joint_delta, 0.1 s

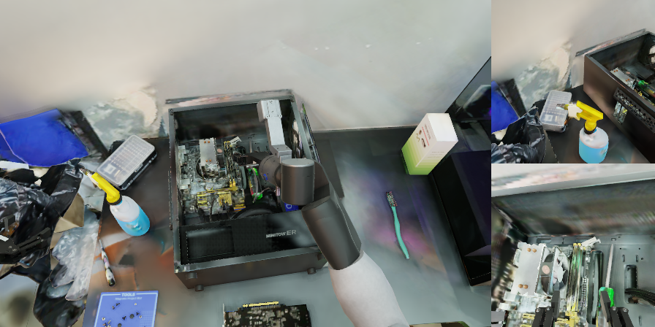R joints 30 2 -24 -89 63 59 -46, 579 -2 161, 65 31 -70, 17 -95 -27, 46. L joints 26 42 -57 -120 -17 55 -68, 366 418 295, 75 -33 -58, -41 -91 -2, 70. Camera 138 32 878, 50 -3 -86, -6 -100 0

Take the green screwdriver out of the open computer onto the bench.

R546506463564601503410501
